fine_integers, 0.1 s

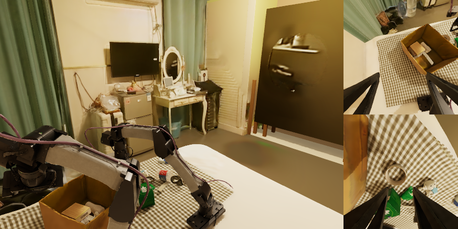R 435 -55 129, 7 2 -100, 59 -80 3, 47. L 230 340 361, 65 -6 -76, -25 -96 -13, 90. Camera -439 409 772, 68 -66 -32, -69 -72 0
43520,-5455,12904,29751,9828,1068,4708,22993,34019,36148,-28789,4364,-10747,8952

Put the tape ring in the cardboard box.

43416,-6625,10075,29656,10485,118,4192,22990,33991,36167,-28791,4370,-10761,8960
